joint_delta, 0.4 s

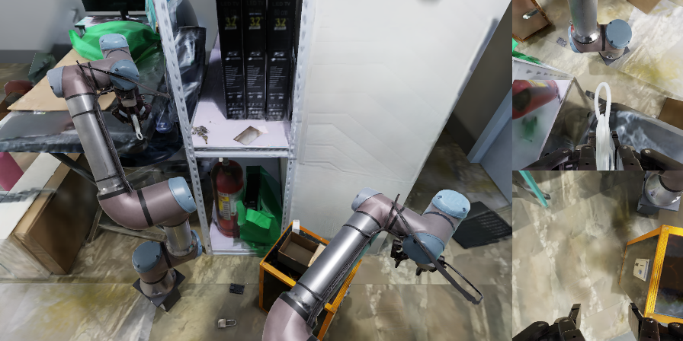R joints -99 -81 -86 -103 90 -18, 390 -509 602, 0 0 -100, -17 99 0, 56. L joints -28 -76 -53 -139 92 6, 231 483 814, -2 5 -100, -83 55 4, 19. Camera -258 -392 1472, 59 41 -70, 58 -82 0

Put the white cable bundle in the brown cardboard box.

L249649351525522236481
